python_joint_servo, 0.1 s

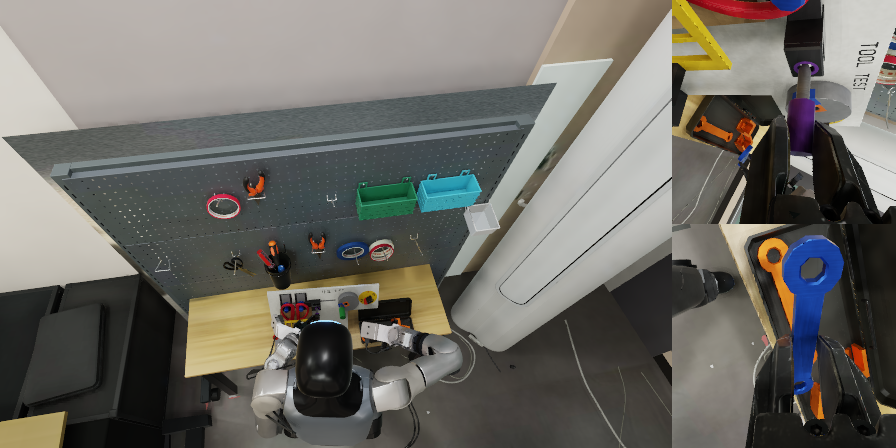R joints -49 -66 86 -9 31 25 8, 238 -167 93, 31 24 -92, 94 -19 27, 14. L joints 11 8 -3 -37 -102 29 48, 248 56 205, 73 -47 -49, 39 -30 87, 16. Camera -149 -17 1328, 57 2 -82, 4 -100 0
right.servo_j([-0.859, -1.148, 1.498, -0.162, 0.544, 0.439, 0.145])
right.gripper.move(0.014)
left.servo_j([0.184, 0.135, -0.051, -0.654, -1.774, 0.509, 0.845])
left.gripper.move(0.016)

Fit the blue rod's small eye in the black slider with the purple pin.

right.servo_j([-0.708, -1.341, 1.333, -0.318, 0.863, 0.188, 0.052])
right.gripper.move(0.000)
left.gripper.move(0.001)
